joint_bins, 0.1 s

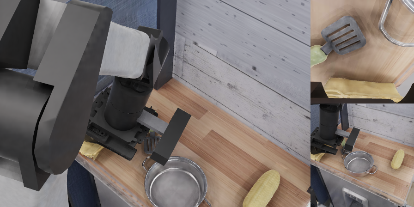R joints 23 103 56 -42 -16 97, 245 201 18, -8 27 -96, -96 -28 0, 46. Camera 8 -162 613, 46 41 -78, 66 -75 0

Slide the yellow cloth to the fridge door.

128 128 128 128 128 128 161
